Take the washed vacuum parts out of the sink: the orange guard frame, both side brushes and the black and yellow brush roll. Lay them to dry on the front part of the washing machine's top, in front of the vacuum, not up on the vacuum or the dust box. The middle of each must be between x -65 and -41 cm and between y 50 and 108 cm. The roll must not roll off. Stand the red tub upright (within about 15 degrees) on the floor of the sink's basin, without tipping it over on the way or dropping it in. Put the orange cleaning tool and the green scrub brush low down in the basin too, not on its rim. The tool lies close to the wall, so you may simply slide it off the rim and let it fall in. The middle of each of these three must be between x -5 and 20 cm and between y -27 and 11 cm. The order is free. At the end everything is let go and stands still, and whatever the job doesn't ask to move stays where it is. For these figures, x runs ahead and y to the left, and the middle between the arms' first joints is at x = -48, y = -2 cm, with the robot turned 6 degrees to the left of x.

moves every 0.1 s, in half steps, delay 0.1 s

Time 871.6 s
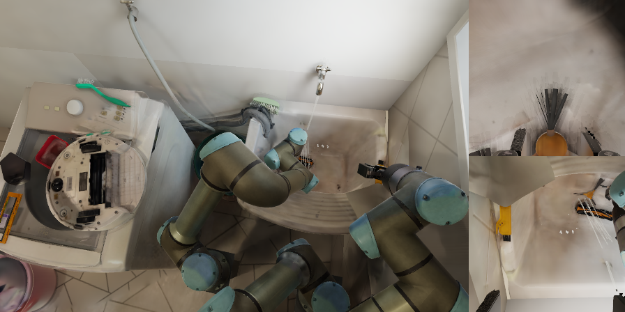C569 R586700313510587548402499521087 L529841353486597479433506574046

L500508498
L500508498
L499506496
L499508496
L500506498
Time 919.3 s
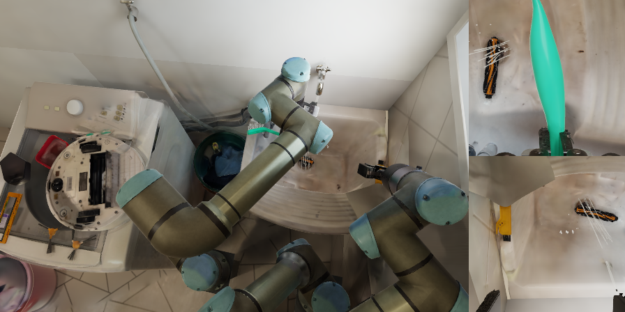C569 R586700313510587548402499521087 L530741355497599485469485406009

L545524458
L520512481
L507506494
hold
hold
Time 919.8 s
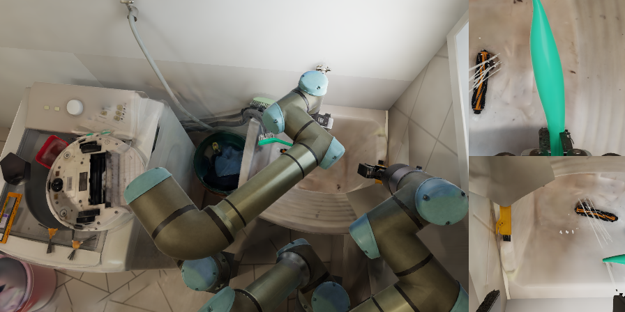C569 R586700313510587548402499521087 L536743350496599484470484406009

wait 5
L505512503
L523548509
L546600518
L565652521
L572692517
L572722507
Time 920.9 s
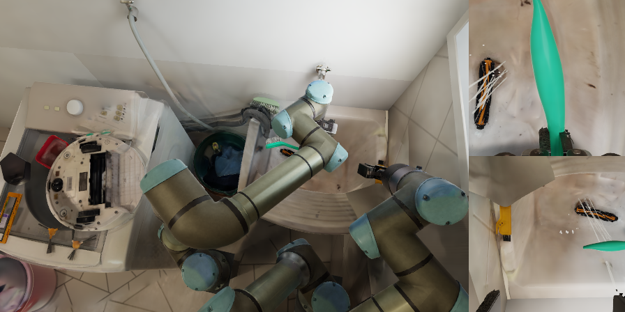C569 R586700313510587548402499521087 L544763353496599484470484406009

L561740495
L545742483
L528734472
L514712464
L501678463
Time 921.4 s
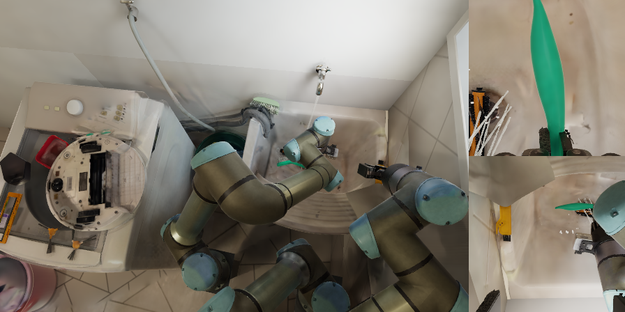C569 R586700313510587548402499521087 L556815351496599484470484406009

L494634467
L492584477
L495538489
L499510496
hold
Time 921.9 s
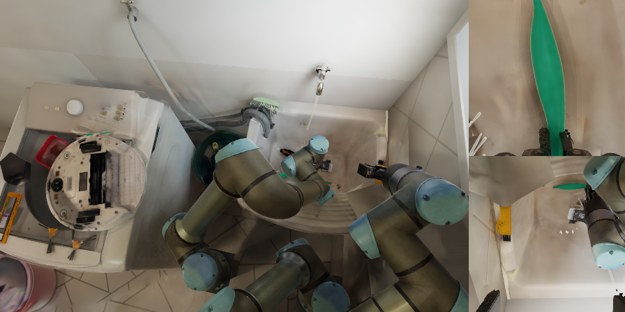C569 R586700313510587548402499521087 L555838345496599484470484406009

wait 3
L498502500
L498504500
L500506500
L500506500
L500504502
L500504502
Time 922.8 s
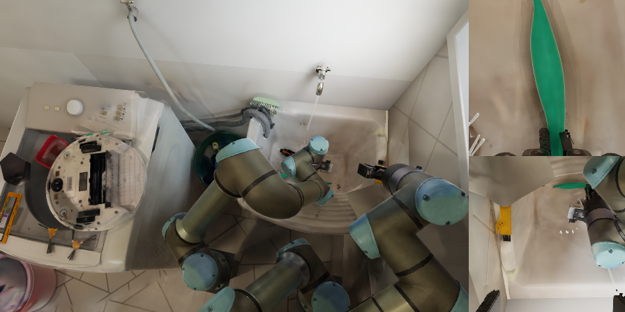C569 R586700313510587548402499521087 L555839345496599484470484406009

L500504502
L500506502
L500506502
L500504502
L500504502
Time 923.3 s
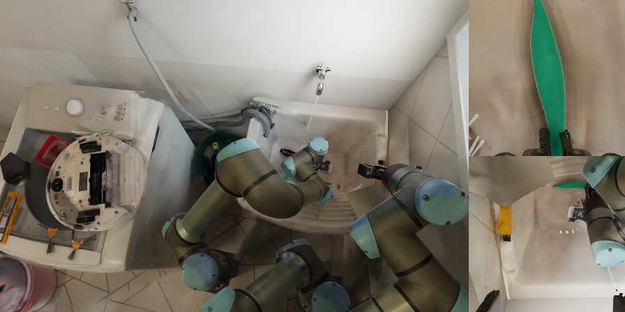C569 R586700313510587548402499521087 L555840345496599484470484406009

L502504501
L502506501
L502504501
L500504502
L500504502
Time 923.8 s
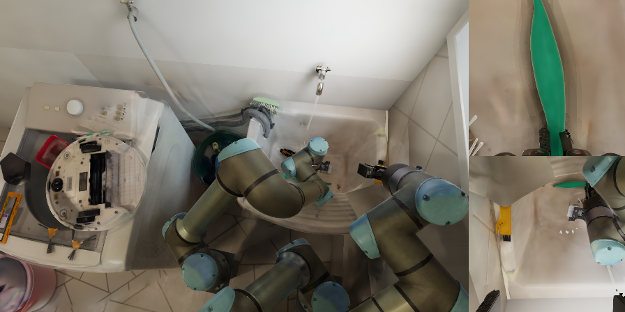C569 R586700313510587548402499521087 L555842345496599484470484406009

L502504501
L500504502
L500506502
L500500500
hold
L498498499
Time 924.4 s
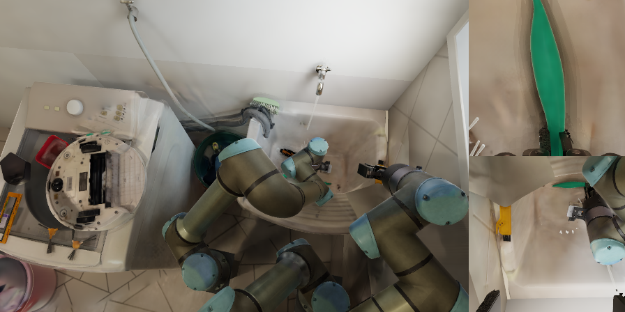C569 R586700313510587548402499521087 L555842345496599484470484406009

L500496500
hold
hold
hold
hold
L502496501500500500526
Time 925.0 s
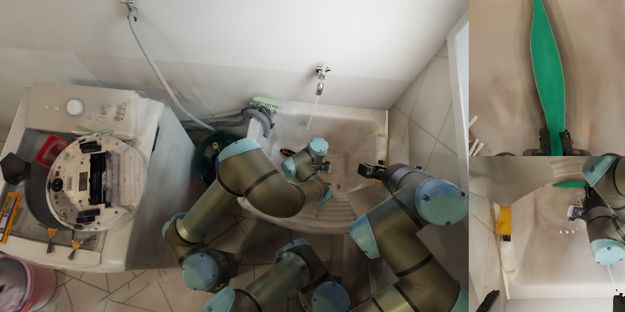C569 R586700313510587548402499521087 L555842345496599484470483406009

L502496501500500500526
L500494502500500500526
L500494500500500500515
L501472504
L500450508
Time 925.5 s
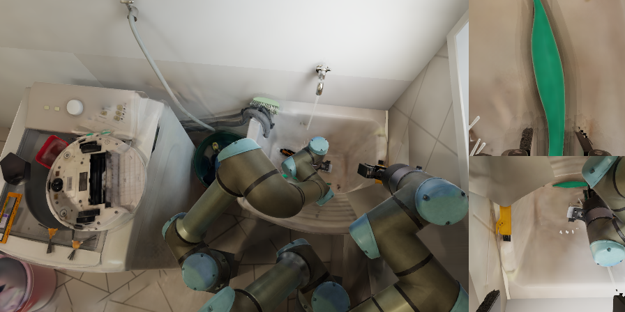C569 R586700313510587548402499521087 L555841345496599484470483406035

L503424514
L502416516
L502444510
L499476506
hold
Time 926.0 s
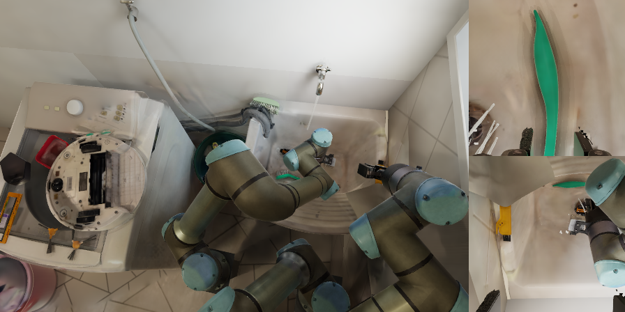C569 R586700313510587548402499521087 L556827347496599484470483406035

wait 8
L496512536509504496500
L483540617527514491500
L466562688542522488500
L461556676539520492500
L476528594522512497500
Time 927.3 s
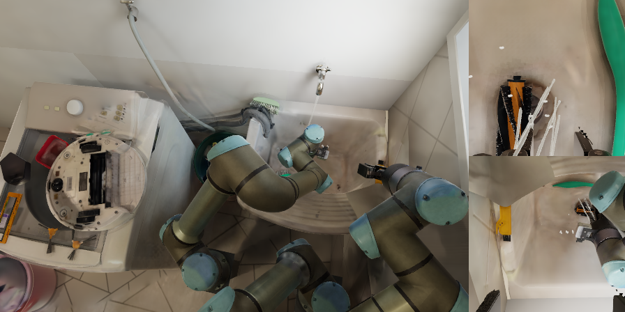C569 R586700313510587548402499521087 L552834369500600501462501408035

L494506526506504501500
hold
hold
hold
hold
L501504498500500498525
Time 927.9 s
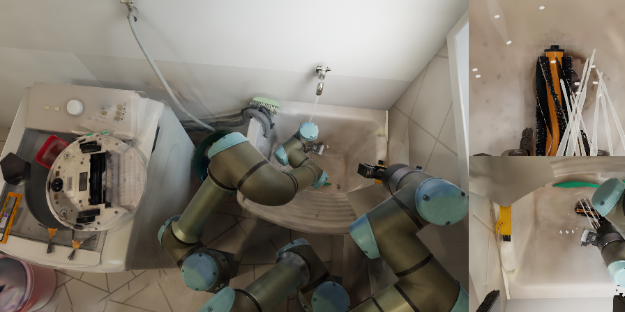C569 R586700313510587548402499521087 L550836377501600507458507409035

L500508500500500498525
L500514498500500500523
L496516499499500502511
L498516500
L500514500
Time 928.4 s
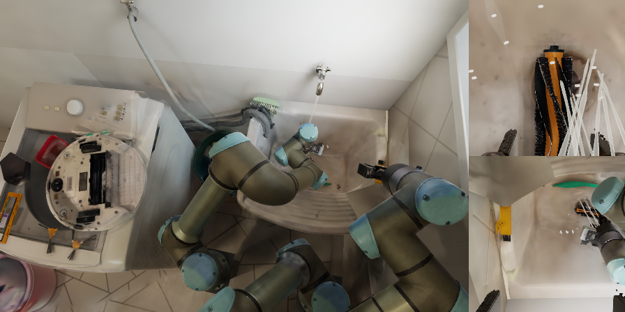C569 R586700313510587548402499521087 L550838377501600507458507409060

L500516500
L500514500
L500514500
L498514500
L498510500
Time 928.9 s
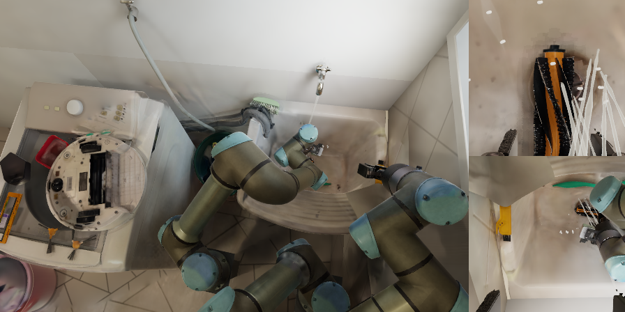C569 R586700313510587548402499521087 L550841377501600507458506409060

L498510500
L500508500
L500510500
L500508502
L500508500
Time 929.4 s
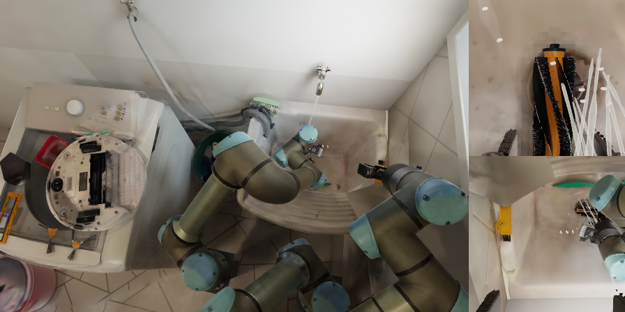C569 R586700313510587548402499521087 L550843377501600507458506409060

L500508500
L498508500
L498508500
L498508500
L500508500
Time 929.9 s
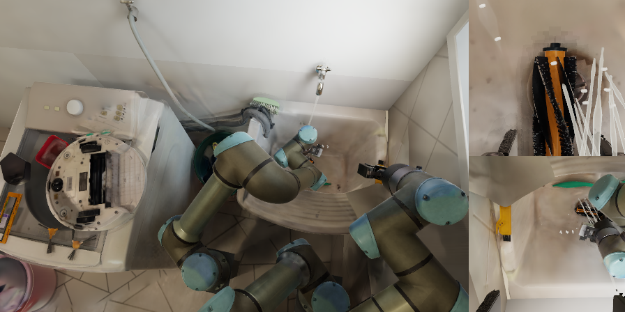C569 R586700313510587548402499521087 L550845377501600507458506409060

L500508500
L500506500
L500506500
L500506500
L500506500
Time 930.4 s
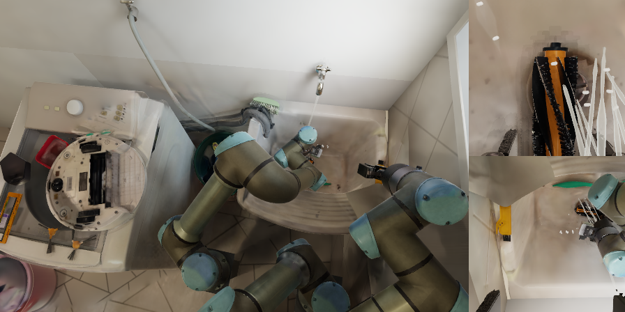C569 R586700313510587548402499521087 L550846377501600507458506409060

L500506500
L498506500
L498506500
hold
hold
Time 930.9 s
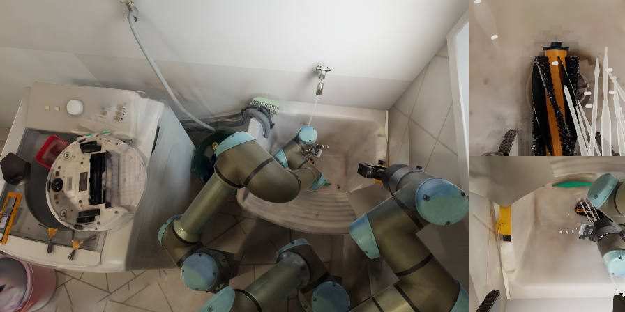C569 R586700313510587548402499521087 L550847377501600507458506409060

hold
hold
L500500500500500498460
L500500500500500498460
L500500500500500500460
L500500498500500500460
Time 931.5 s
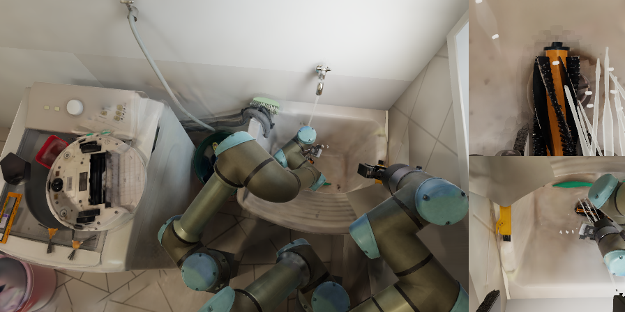C569 R586700313510587548402499521087 L550847377502600507459507409035

L500500498500500500473
L500500498500500500475
L500500498500500500475
L500498498500500500475
hold
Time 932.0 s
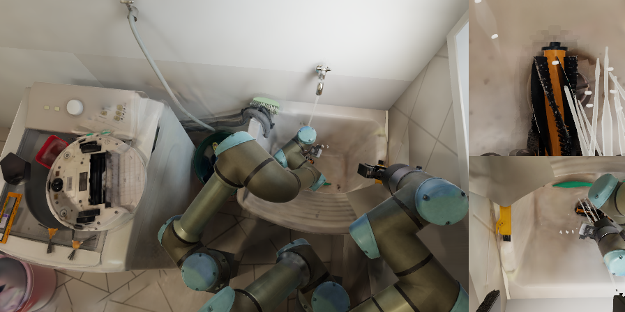C569 R586700313510587548402499521087 L550847377501600507458507409025

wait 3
L500474498
L499448496
L498404490
L496382483
L489368472498500499490
L486368466497500497490
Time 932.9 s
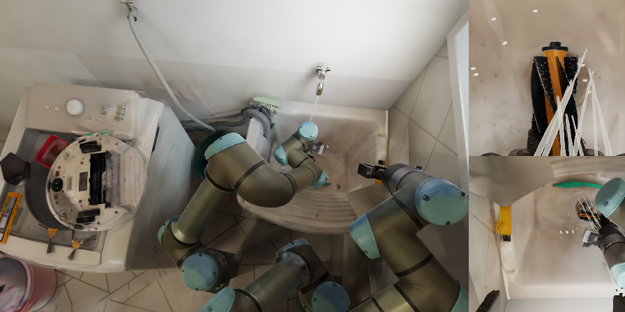C569 R586700313510587548402499521087 L549831375501600506458506409025

L483368463495500495490
L483368463497500495490
L483370463497500495490
L483370463497500495490
L482370461495500495490
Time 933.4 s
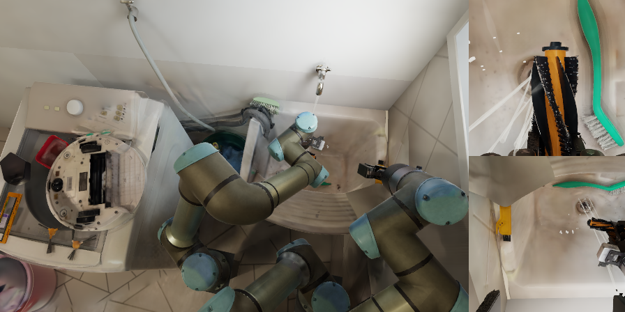C569 R586700313510587548402499521087 L545802367504600503458504409026

L482370461495500495490
L479370464
L477368466497500495490
L468370469
L460372471
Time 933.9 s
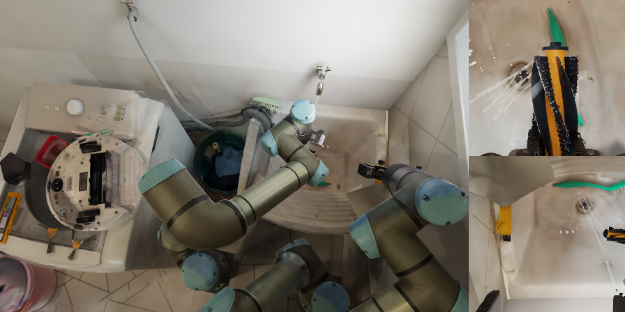C569 R586700313510587548402499521087 L539770358507600499458502409026

L445376478
L438378482500500500490
L427384487
L423388488500500502490
L416392492501500504490
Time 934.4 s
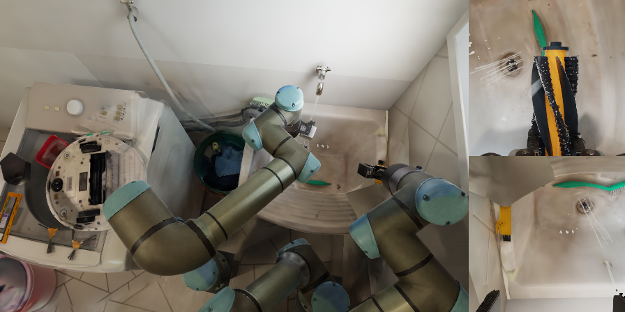C569 R586700313510587548402499521087 L526747354506600499458501409026

L416394492
L414394492501500504490
L414394492
L414392492503500503490
L412394493503500503490
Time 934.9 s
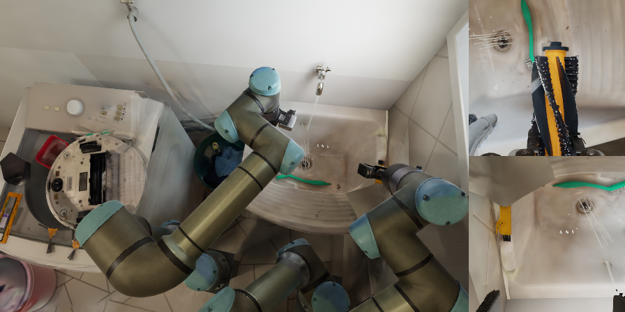C569 R586700313510587548402499521087 L506724352503600499458500409026

L424404492
L433416494501500504490
L462452497
L484478500
hold
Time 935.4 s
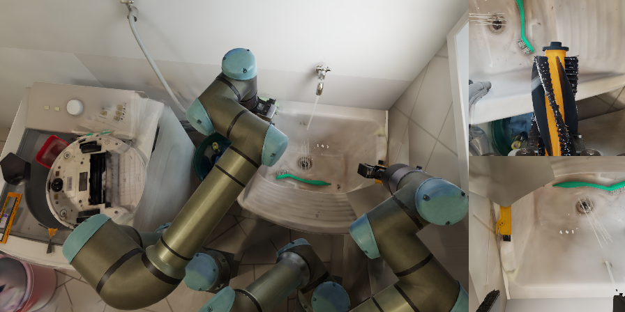C569 R586700313510587548402499521087 L492706350500600499458499409026

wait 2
L495498503500498500490
L482498513500494498490
L460498530500486498490
L439498546501478498490
L414496560501472498490
L390496570501466498490
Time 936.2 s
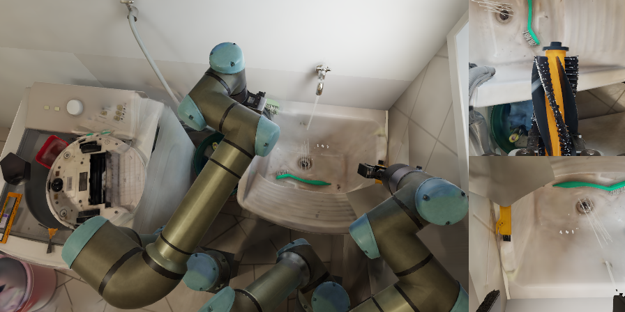C569 R586700313510587548402499521087 L484706356501600500467500406026

L364496576501460496490
L340498576501456496490
L314498572501452496490
L289498564501448496490
L265500551503444495490
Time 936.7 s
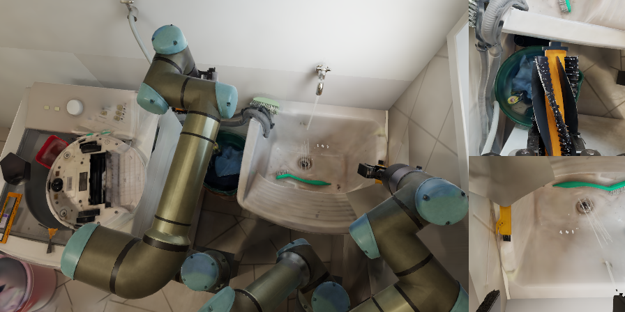C569 R586700313510587548402499521087 L450705372503600501500501400026

L244502532503442495490
L228504507503440497490
L217506481503438497490
L210510452503438497490
L207512423505438497490
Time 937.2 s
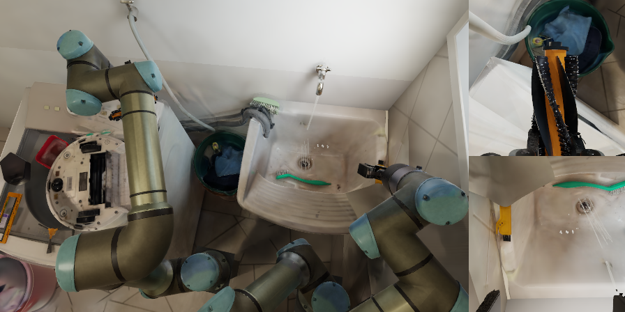C569 R586700313510587548402499521087 L390706375504600506545503411026

L212512393505440497490
L225512368505440497490
L240514346505442497490
L264516327504444499490
L286516316504448499490
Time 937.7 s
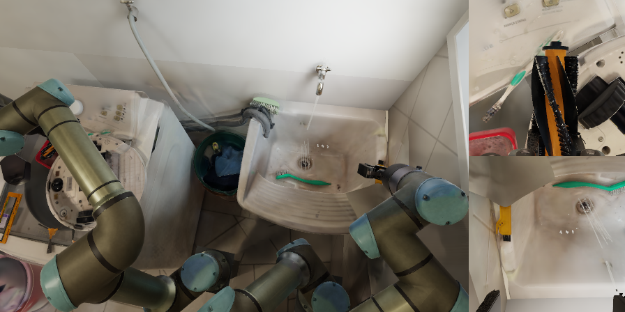C569 R586700313510587548402499521087 L328709347503599511581505441026

L314516311504452501490
L339516313504456501490
L368516324504462501490
L394514343502468500490
L421512369502474500490
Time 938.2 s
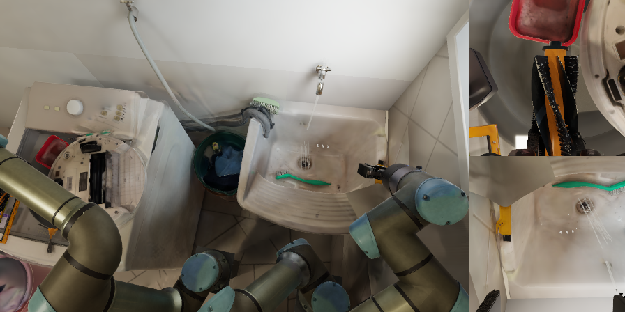C569 R586700313510587548402499521087 L290712306498599514596506473026

L445508402502480500490
L469506440502488500490
L486502475
L495500495
hold
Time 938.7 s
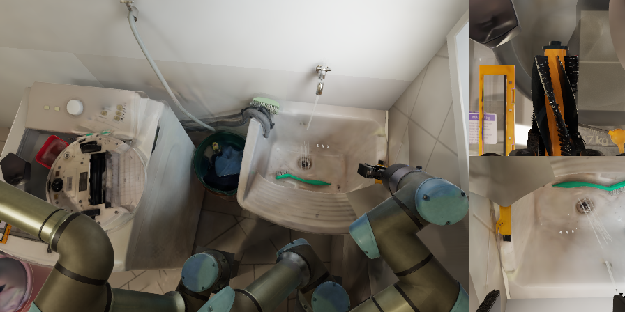C569 R586700313510587548402499521087 L280714289496599515599506484026

hold
hold
L496524501
L491578504
L489646505
L496686501
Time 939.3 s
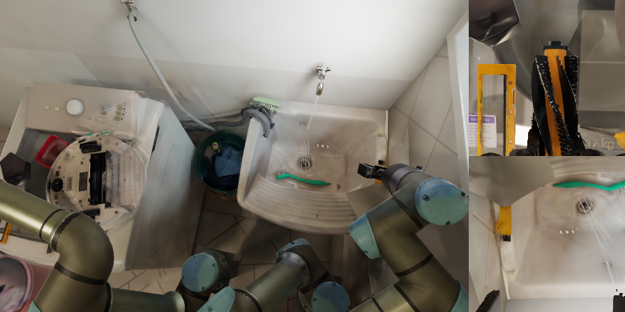C569 R586700313510587548402499521087 L279722290496599515598506484026

L507680496
L513632495
L509564496
L504518499
hold
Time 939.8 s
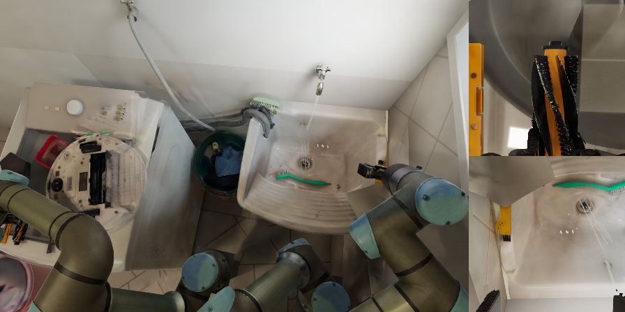C569 R586700313510587548402499521087 L280751289496599515598506484026

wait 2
L500504500
L500506500
L500506500
L500506500
hold
L500504500
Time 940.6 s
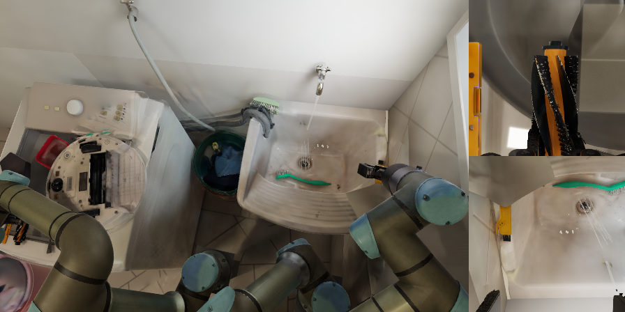C569 R586700313510587548402499521087 L280752289496599515599506484026

L500504500
L500506500
L498506500
L500504500
L500504500
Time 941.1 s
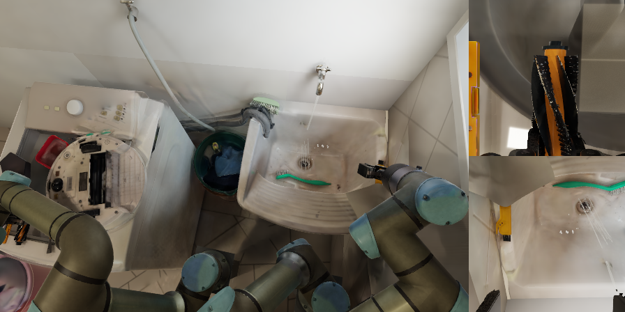C569 R586700313510587548402499521087 L280753289496599515599506484026

L500504500
L500504500
L500500500
hold
hold
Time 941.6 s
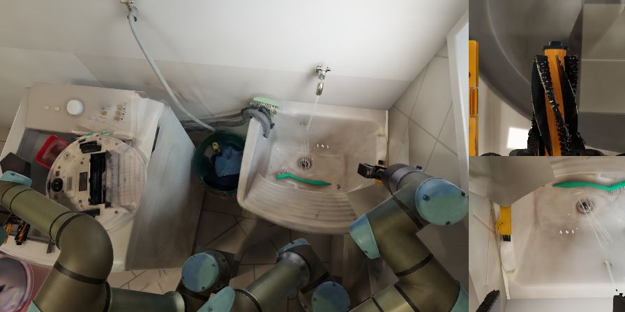C569 R586700313510587548402499521087 L280753289496599515599506484025

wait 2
L498498500500500500525
L498496500500500500525
L500496500500500500525
L500496500500500500516
L500476500
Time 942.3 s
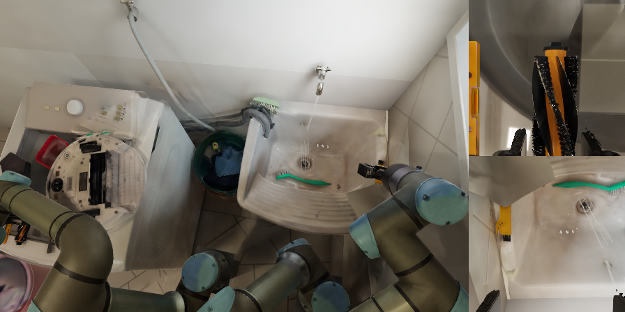C569 R586700313510587548402499521087 L280753289496599515599506484048

L500454502
L503422514498504500500
L504404526496506499500
L508398550493512498500
L512404565491516496500
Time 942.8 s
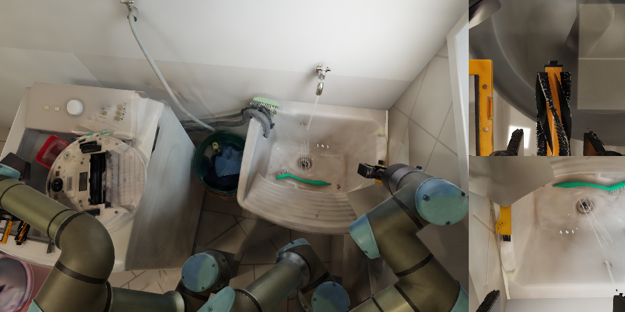C569 R586700313510587548402499521087 L281739292497599513598505481050

L516420583488522495500
L515422587486522495500
L516428589486522495500
L516428589486522495500
L515438579486520495500
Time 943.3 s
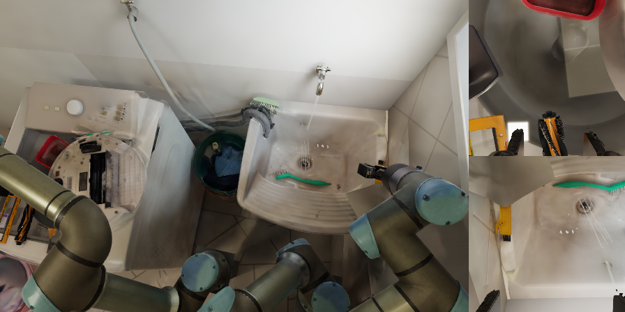C569 R586700313510587548402499521087 L284720310503600504594499466050

L511446569489518497500
L506472540493510498500
L502488516
hold
hold
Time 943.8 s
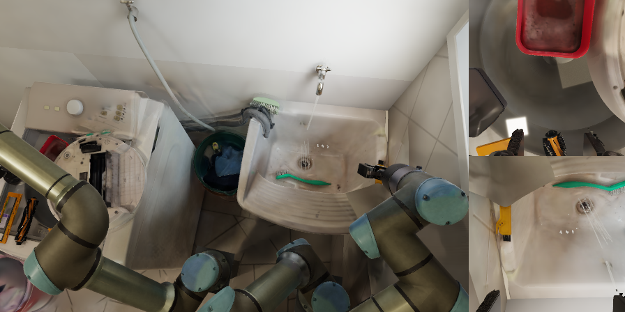C569 R586700313510587548402499521087 L286712321505600498590495458050

hold
L507532572500504500500
L533592708500512500500
L531584694500510500500
L542582679500510500500
L520534571
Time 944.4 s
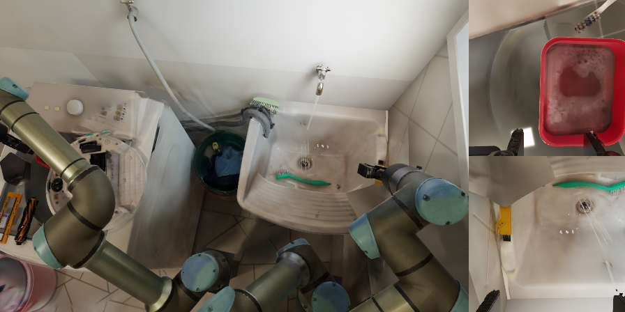C569 R586700313510587548402499521087 L290724348505600497588495453050

L516526558
hold
hold
hold
hold
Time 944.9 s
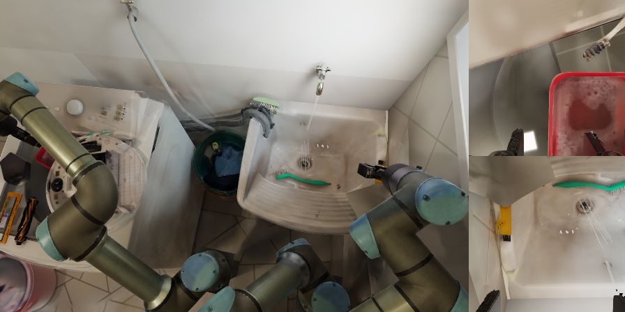C569 R586700313510587548402499521087 L292727356504600497587495452050

L500506502500500500490
L500510502500500500490
L500514502500500500491
L500510500
L500508500
L500508500
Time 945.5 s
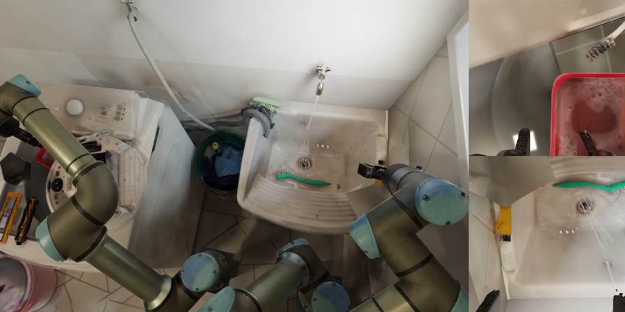C569 R586700313510587548402499521087 L292730356505600497587495452040

L500508500
L500510500
L502510500
L502508500
hold
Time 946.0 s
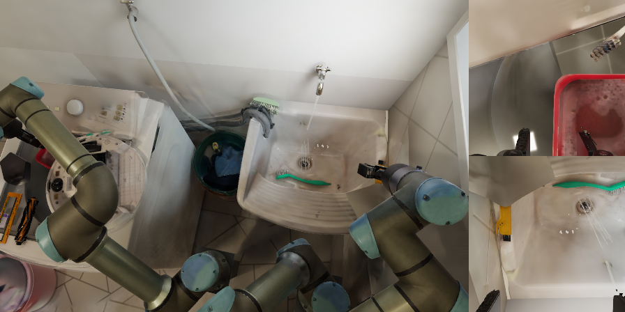C569 R586700313510587548402499521087 L292734356505600497587495452040

L500502500
L502504500
L502506500
L502504500
L500502500
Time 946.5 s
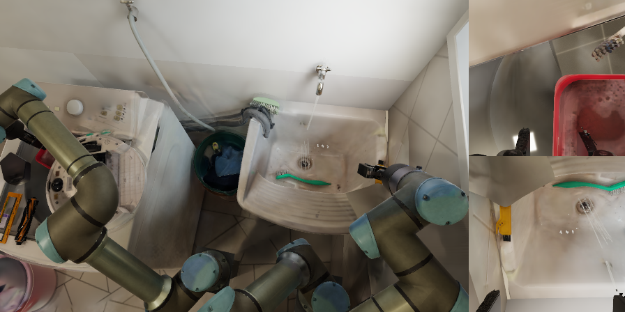C569 R586700313510587548402499521087 L292735356505600497587495452040

L502502500
L502502500
L502502500
L500502500
L502502500
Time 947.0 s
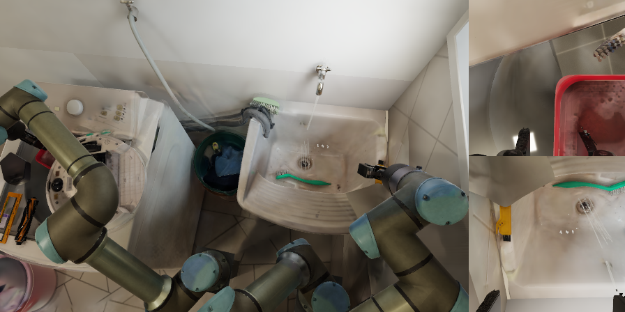C569 R586700313510587548402499521087 L292737356505600497587495452040

hold
L502500500
L502500500
L502502500
L502502500
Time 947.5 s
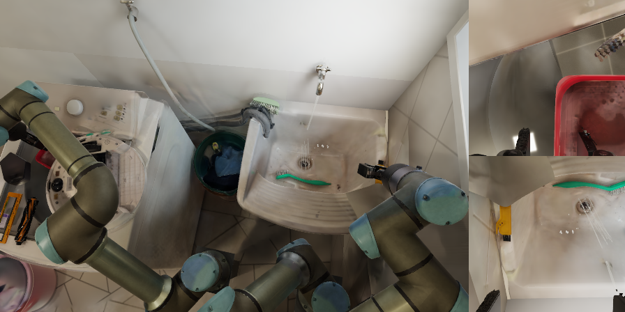C569 R586700313510587548402499521087 L292738356505600497587495452040

L500502500
hold
hold
hold
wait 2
L502500500500500500460
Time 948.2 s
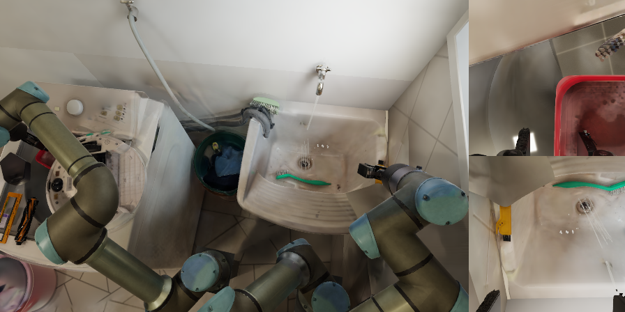C569 R586700313510587548402499521087 L292738356504600497587495452040

L502500500500500500460
L500500500500500500461
L500498502500500500478
L500500502500500500493
L500502500500500500495
